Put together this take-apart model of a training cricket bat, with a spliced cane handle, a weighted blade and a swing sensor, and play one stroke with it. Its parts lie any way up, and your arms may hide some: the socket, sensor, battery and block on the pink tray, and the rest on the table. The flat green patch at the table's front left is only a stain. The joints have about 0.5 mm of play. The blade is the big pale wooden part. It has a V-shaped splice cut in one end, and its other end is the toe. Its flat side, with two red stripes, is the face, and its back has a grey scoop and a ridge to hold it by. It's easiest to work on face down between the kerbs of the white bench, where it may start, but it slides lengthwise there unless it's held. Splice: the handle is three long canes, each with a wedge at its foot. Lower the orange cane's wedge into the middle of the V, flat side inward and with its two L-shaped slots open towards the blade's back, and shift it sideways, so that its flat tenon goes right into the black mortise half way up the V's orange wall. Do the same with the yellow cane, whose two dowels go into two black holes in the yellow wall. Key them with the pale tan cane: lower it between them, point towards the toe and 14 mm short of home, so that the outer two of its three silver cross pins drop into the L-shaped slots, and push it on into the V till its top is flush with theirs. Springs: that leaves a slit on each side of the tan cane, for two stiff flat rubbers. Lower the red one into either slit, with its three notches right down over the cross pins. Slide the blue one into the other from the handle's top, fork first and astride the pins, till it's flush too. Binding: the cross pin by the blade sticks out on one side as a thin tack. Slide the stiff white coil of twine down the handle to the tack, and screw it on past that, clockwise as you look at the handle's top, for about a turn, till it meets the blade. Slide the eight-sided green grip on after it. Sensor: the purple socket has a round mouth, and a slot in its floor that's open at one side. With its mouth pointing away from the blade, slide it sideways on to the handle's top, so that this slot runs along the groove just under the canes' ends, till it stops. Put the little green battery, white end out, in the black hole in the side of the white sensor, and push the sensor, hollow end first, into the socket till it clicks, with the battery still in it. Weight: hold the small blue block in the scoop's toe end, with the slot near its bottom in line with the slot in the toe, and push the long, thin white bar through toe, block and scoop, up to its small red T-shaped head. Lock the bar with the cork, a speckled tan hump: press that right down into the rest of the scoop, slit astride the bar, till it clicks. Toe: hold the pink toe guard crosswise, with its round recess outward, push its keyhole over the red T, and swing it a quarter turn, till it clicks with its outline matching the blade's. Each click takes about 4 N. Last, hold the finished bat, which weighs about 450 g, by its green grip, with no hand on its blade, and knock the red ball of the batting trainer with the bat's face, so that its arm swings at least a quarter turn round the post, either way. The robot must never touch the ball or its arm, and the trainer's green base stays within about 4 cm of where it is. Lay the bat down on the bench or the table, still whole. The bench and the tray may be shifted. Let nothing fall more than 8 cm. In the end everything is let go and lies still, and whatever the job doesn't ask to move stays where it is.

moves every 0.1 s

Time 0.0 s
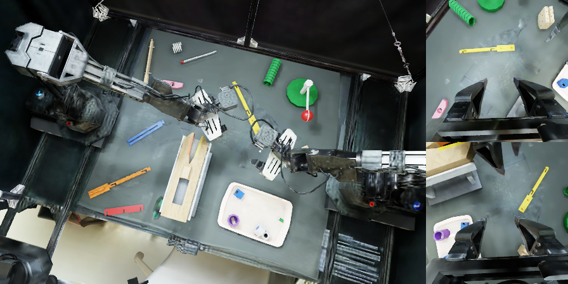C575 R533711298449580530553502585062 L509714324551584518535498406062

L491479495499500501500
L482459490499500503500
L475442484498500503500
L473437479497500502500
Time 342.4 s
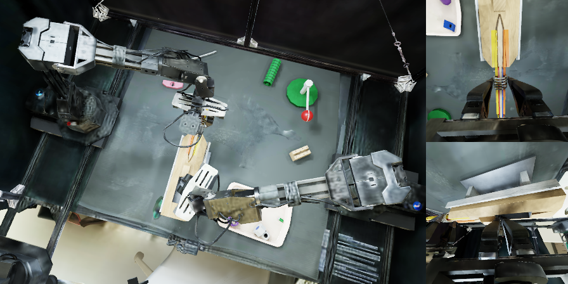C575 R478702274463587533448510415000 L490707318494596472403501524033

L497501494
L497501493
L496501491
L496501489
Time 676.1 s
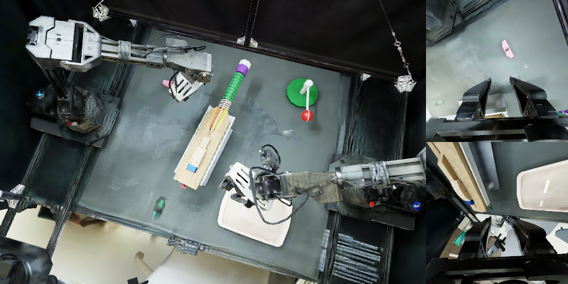C575 R508695267445584502569547444040 L476707348466593516560509580044

R490481522495499494500 L494510512502491502500
R487481525495497491500 L493512513502489503500
R485479533495497489500 L492514517502487503500
R489486525496499492500 L493510512502491502500
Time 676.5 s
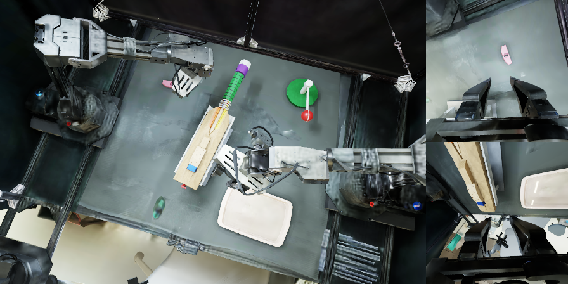C575 R504687276455589495576536446040 L475711355461591513546507588044

R488488526496498492500 L494511511502491502500
R485488528495496490500 L493514513502489503500
R483487536495495489500 L492516516503487503500
R489491528496498492500 L493510512502491502500
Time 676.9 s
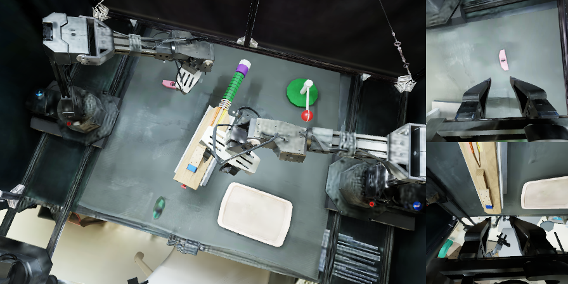C575 R500684284465593489583525450040 L473715360458590512535504594044

R488495528496497492500 L494509508501494502500
R485497530495495490500 L495509506501494502500
R485498534495495489500 L495510506501494502500
R490498528496498493500 L496506504500496501500
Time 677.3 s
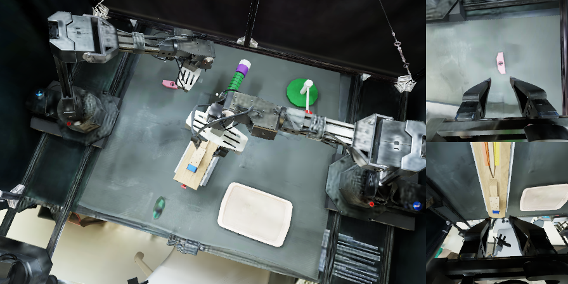C575 R495683293477596483588513455040 L472718363456589510528503596044

R491500523497498494500 L496508505501495501500
R491502519497498495500 L495509506501494501500
R494503517498498496500 L495508505500495502500
R495504515498499497500 L494509504500496502500
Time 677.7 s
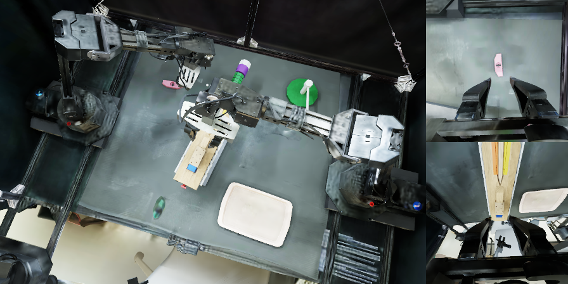C575 R492685298484597479591506458040 L471721366455589509522501598044

R496505513 L494509502500497501500
R498504510 L496507500
R499504507 L495507499
R499504506 L494507498
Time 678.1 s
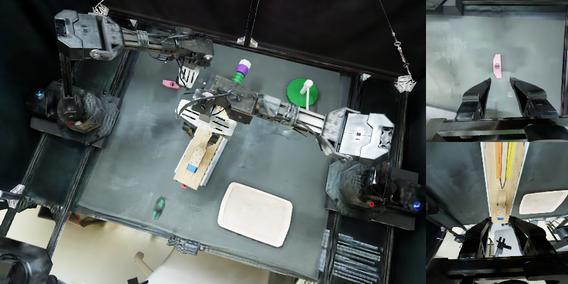C575 R491687300485597479591505459040 L471724367455589508520501598044

R500504505500501500500 L494506498
R501506504 L494506498
R501508504 L493507497
R502509504 L493507497
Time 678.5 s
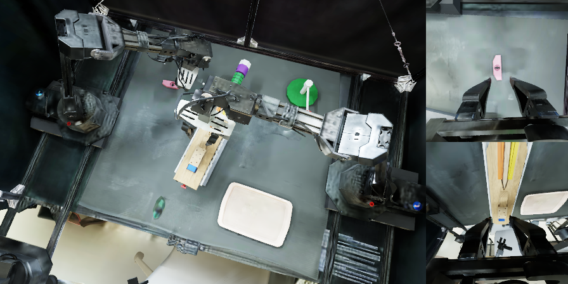C575 R491688300485597479591505459040 L469726367455589508520501598044

R502507503 L494505497
R503504503 L496502497
R502503503 L496501497
R503502503 L497500498
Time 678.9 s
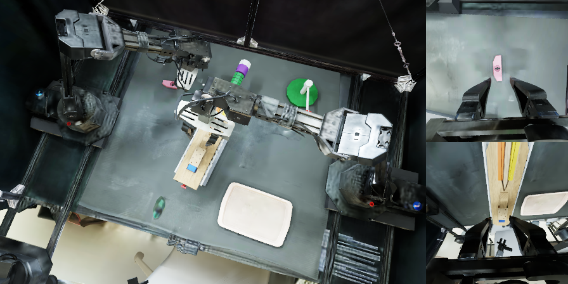C575 R491690300485597479591505459040 L469726367455589508520501598044

R503502503 L497500497
R502502503 L497500497
R502502503 L497500497
R502502503 L497500497
R502501503 L497500497
R502501503 L497500497
R502501503 L497500497
R502500502 L498500497
R502500502 L499499498
L500499498
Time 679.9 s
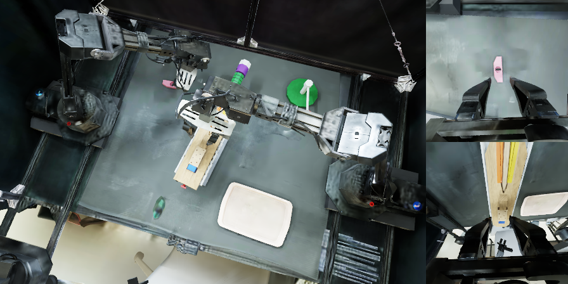C575 R491690301486597479591504458040 L468727367454588508519501598044

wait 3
R500498500
hold
R500498500
R500498500
R500498500
R500498500
R500498500
R499498500
R502503501500500500500 L496503500
R504509501500500499500 L491506500
R506513503500501498495 L488507501
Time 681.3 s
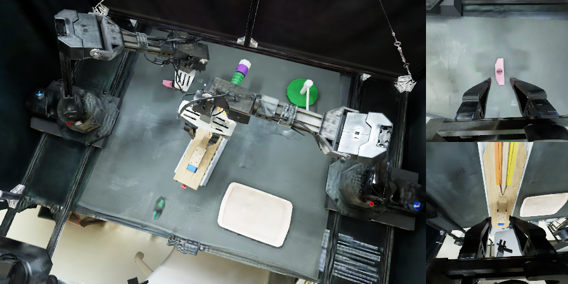C575 R492693301487597478591503458039 L466728366453588507520502598044

R506513502500501498495 L488507501
R504508502 L491505502
R504507502 L494504502
R503507502500500499500 L495504503
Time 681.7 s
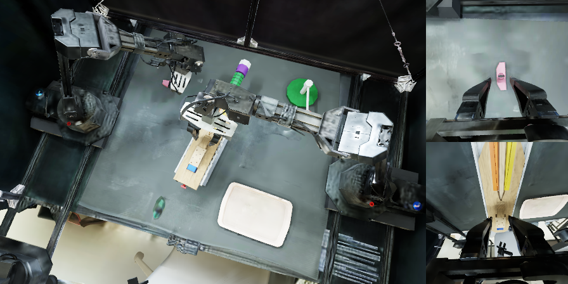C575 R494696302488597478590501457036 L463730366453588507520502598044

R503506502 L496504502
R502506501 L497505502
R501508501 L499506502
R501508500 L499507502
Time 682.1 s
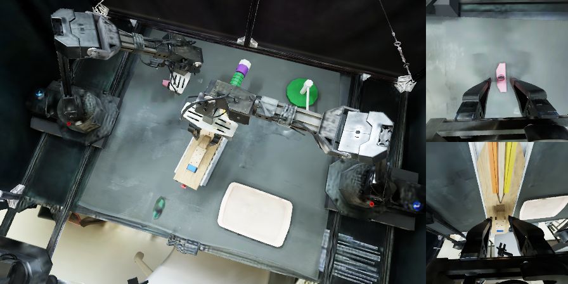C575 R494698302489597478590501457036 L463732366454589508520502598044

R501508500 L499507502
R501507500 L498507502
R500506500 L498508502
R500505500 L497507502
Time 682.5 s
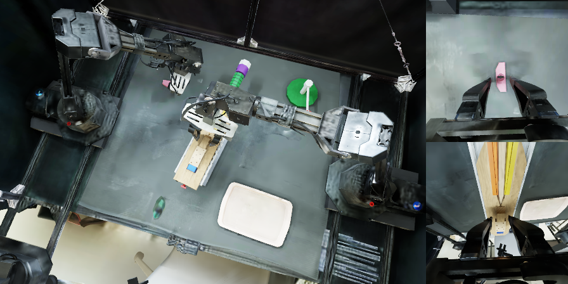C575 R494699302488597478590501457036 L463733366455589508520501598044

R501504500 L497505501
R501504500 L497505501
R501504500 L498504501
R501504500 L498504501
R501503500 L497505501
R500503500 L497505501
R500503500 L498504501
R500503500 L498504501
R500503500 L498504501
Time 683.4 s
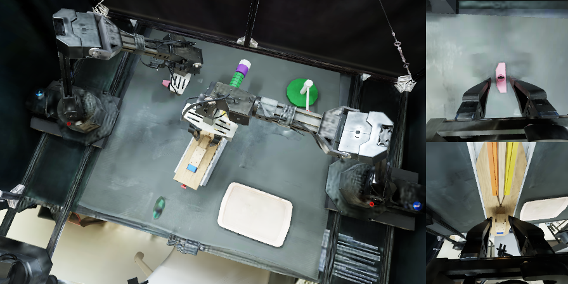C575 R494700302489597478590501457036 L463733366455589508520501598044

R500503500 L498503501
R500503500 L499502501
R500503500
R500502500
R500502500
R500502500
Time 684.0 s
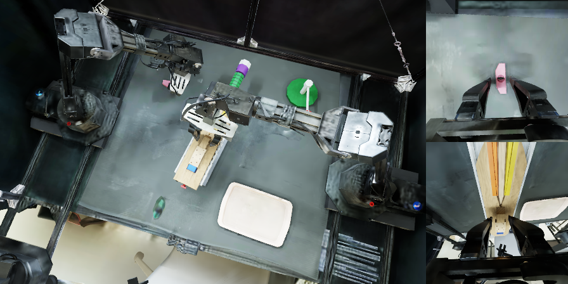C575 R494700302489597478590501457036 L462734366454589508520502598044

R500502500
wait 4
R501501499 L499500500
R500502499
R501504499 L499500500500499500486
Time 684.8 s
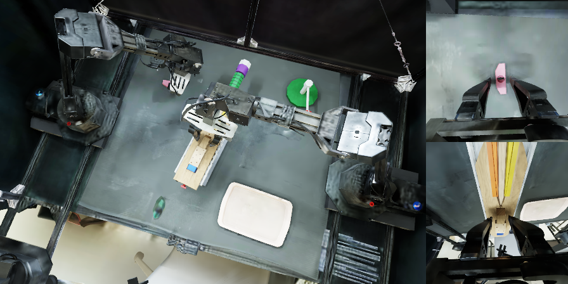C575 R494701302489597478590501457036 L462734367454588508519502598041

R501503499 L500499500500499500486
R501502498500500500493 L500499501500500500483
R501501499500500500493 L500500500500500500490
L500500500500500500495
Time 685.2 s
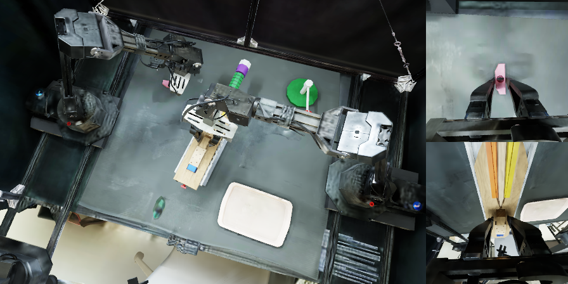C575 R494702302489597478590501457030 L462734367454588508519501598025

hold
hold
hold
R500499499500500500482 L500500500500500500476
R500499499500500500482
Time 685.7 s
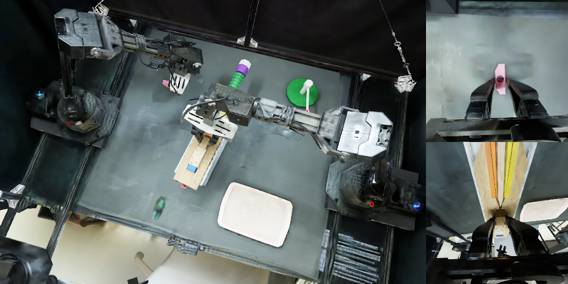C575 R494702302489597478590500457021 L462734367454588508519501598024

R500499499500500500490
R500499499500500500493
R500499499500500500492
R500499499500500500492
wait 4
L500491500
L500483500
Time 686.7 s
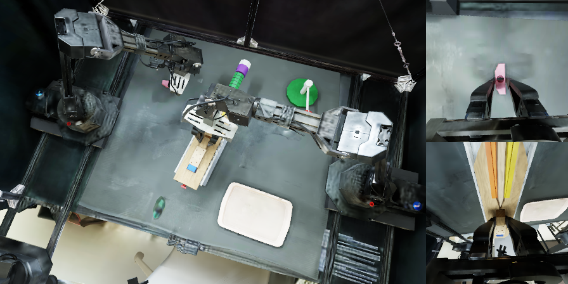C575 R494702302489597478590500457020 L461733366453588507519502598024

L500469499
L503457498
L503448484503502495490
L502445470504503492490
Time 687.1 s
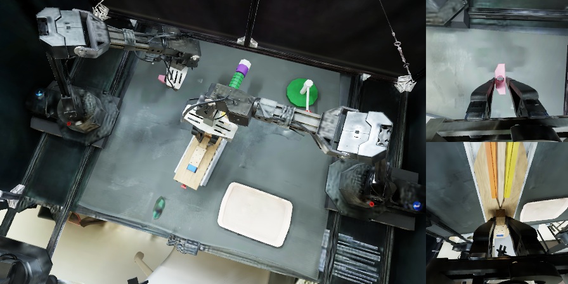C575 R494702302489597478590500457020 L461720364454588508517500598024

L498446457505506491490
L493449452504507491490
L485452452503509492490
L480455453502511492490
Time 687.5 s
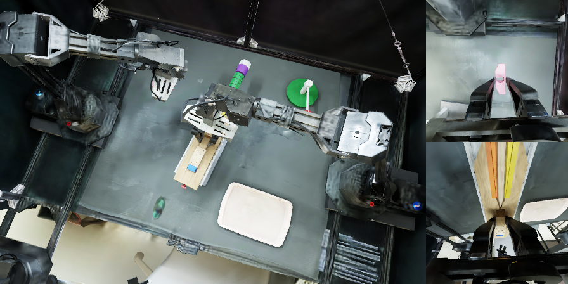C575 R494702302489597478590500457020 L458702349464592516525493597024

L476457454501515492490
L473460455500519493490
L473466461499521495490
L474471466499523497490
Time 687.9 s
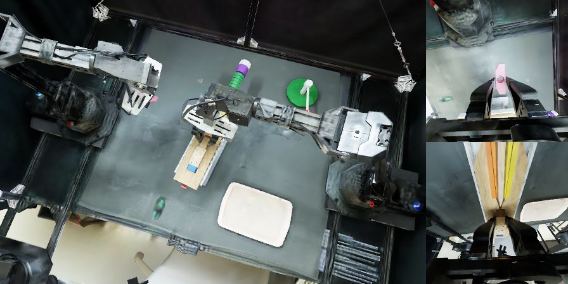C575 R494702302489597478590500457020 L449689334476594523544489589024

L477477473499524499490
L481480478499524499490
L485483482499524500490
L487486484500524502490
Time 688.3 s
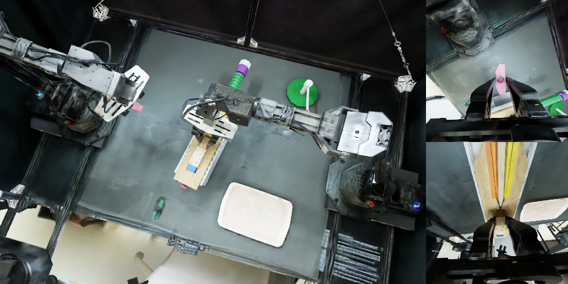C575 R494702302489597478590500457020 L442682327484595527567490573024

L489487486500524503490
L492488487501524503490
L495489489501524502490
L497488488501524502490
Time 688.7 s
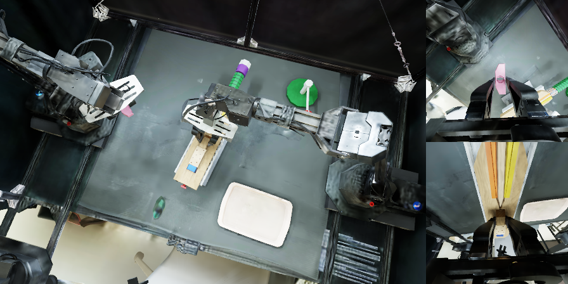C575 R494702302489597478590500457020 L439678323488594532586493551024

L499489489501523503490
L500489489501523504490
L502490489501523504490
L502491489502523504490
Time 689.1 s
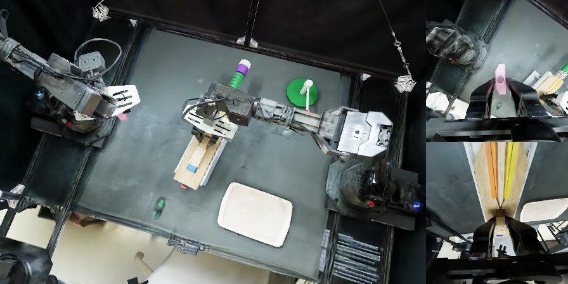C575 R494702302489597478590500457020 L438675320493593535596498526024

L503491489502523505490
L504492488503523505490
L506492488503523505490
L506493488503523506490
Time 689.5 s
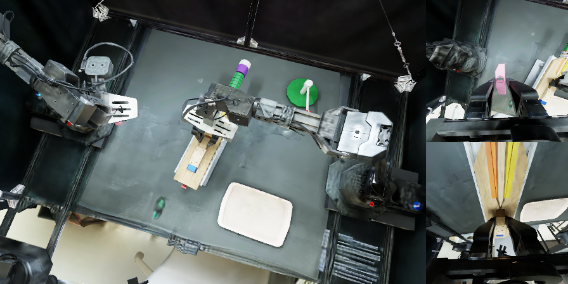C575 R494702302489597478590500457020 L438673317496592539600504499024

L507493488503523506490
L507494488503523506490
L508494488504522506490
L508494487504522506490
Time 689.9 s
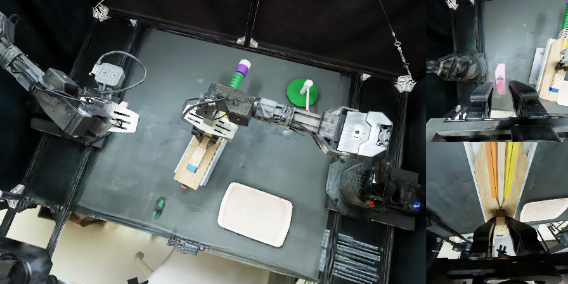C575 R494702302489597478590500457020 L440671314499590543595514473024

L509494487504522507490
L509495486504522507490
L509495486505522507490
L510496486505522507490
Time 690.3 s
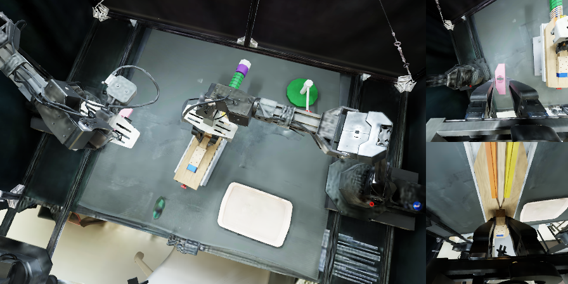C575 R494702302489597478590500457020 L442670310502588547583525450024

L511496486505522507490
L511496485505521507490
L510496485505521507490
L510497485505521508490
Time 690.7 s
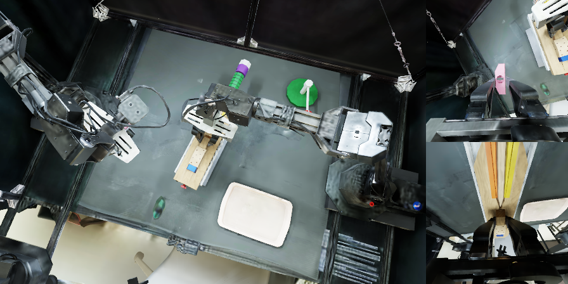C575 R494702302489597478590500457020 L445670306506585552562538431024

L511497485505521508490
L512497484506521508490
L511498484506520508490
L511499483506520508490
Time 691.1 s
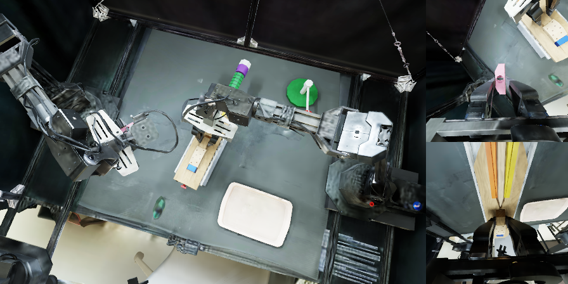C575 R494702302489597478590500457020 L447670302508583556541548423024

L512499483506520508490
L511499483506520508490
L512499482506520508490
L512499482506520509490
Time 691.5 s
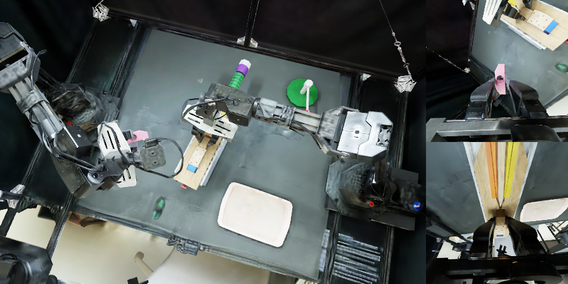C575 R494702302489597478590500457020 L451671297512579560511559420024

L511500482507520509490
L511501482507519509490
L511502482507519509490
L512502482507519509490
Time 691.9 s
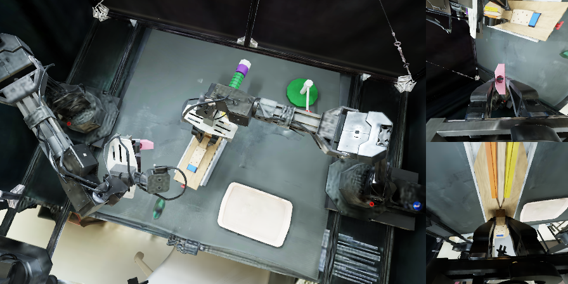C575 R494702302489597478590500457020 L454672293515575564488566426024

L512502481506518509490
L512502481507518509490
L511503481507518510490
L511504480507518510490
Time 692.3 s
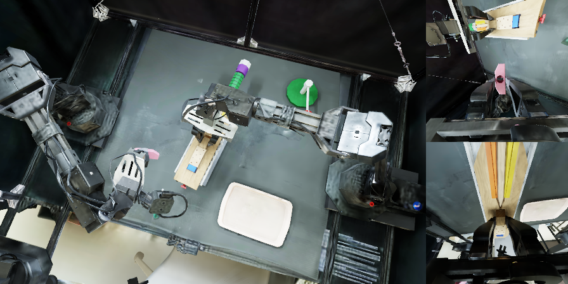C575 R494702302489597478590500457020 L457675288518572567463568437024

L511504480507518510490
L511505480507518510490
L511505480508518510490
L511505480508517510490
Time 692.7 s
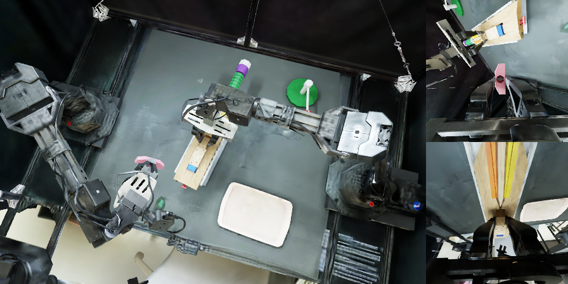C575 R494702302489597478590500457020 L461678282522567571440566455024

L510506480508517510490
L510506481508517511490
L510507481508517511490
L509508480508516511490
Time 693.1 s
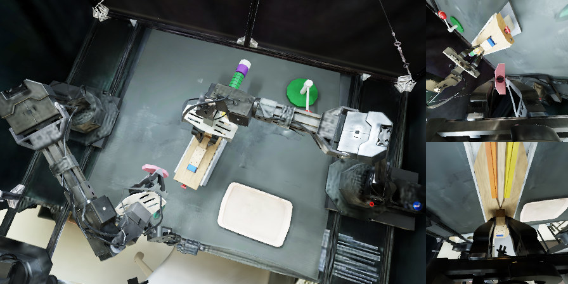C575 R494702302489597478590500457020 L464682277525563574423559476024

L509508480508516511490
L509509480508516511490
L509509481508516511490
L509509481509516511490
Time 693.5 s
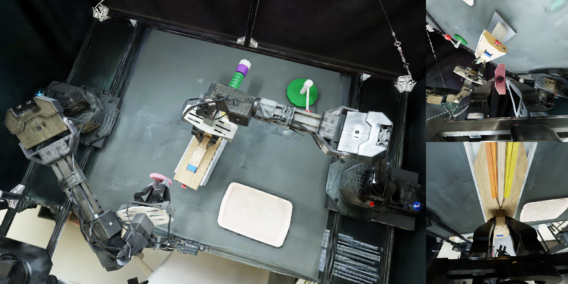C575 R494702302489597478590500457020 L467687273528558576411546498024

L509510480509515511490
L508511480509515512490
L508511481509515512490
L508511482509515512490
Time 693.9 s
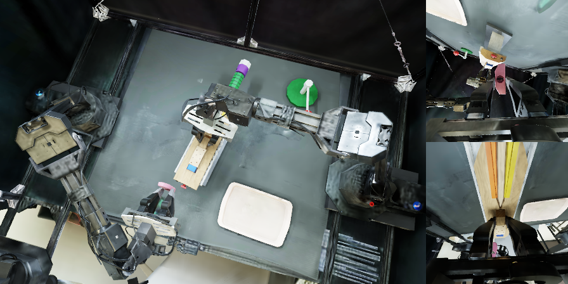C575 R494702302489597478590500457020 L470692268532553579406528519024

L507511482509515512490
L507512482508514512490
L504506486505510507490
L504504487504508505490
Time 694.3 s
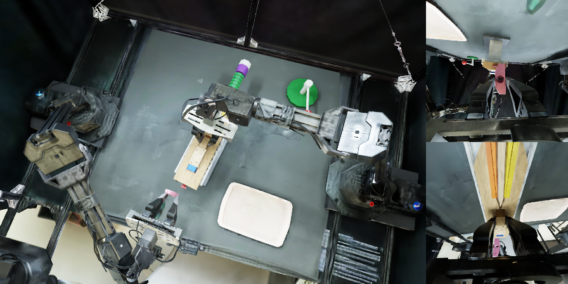C575 R494702302489597478590500457020 L472698265534549580406511533024

L504504488504508506490
L503505489504508506490
L502503490503507504490
L502502491501505502490
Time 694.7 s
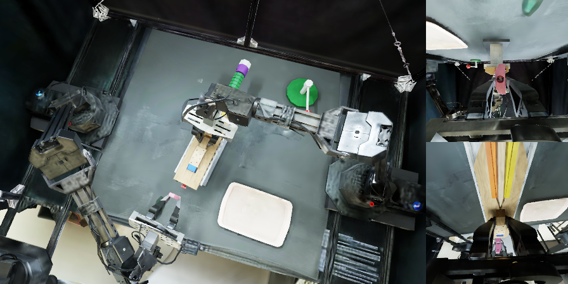C575 R494702302489597478590500457020 L473701263536547581408502540024

L502501493500504501490
L502502495499503500490
L502503496499503500490
L501501497
